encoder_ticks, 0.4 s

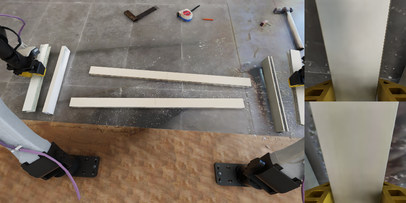R joints -38 132 109 -68 0 -28, 348 -582 47, -1 2 -100, -17 -98 -1, 40. L joints 34 133 110 -68 0 27, 370 560 45, -1 -1 -100, 12 -99 1, 40. Camera 51 1 566, 37 4 -93, 5 -100 -3
1615,3549,3288,1275,2043,1729,40,2436,3564,3304,1276,2050,2354,40

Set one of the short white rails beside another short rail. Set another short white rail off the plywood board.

1608,3555,3291,1283,2045,1719,20,2441,3564,3307,1276,2045,2364,20
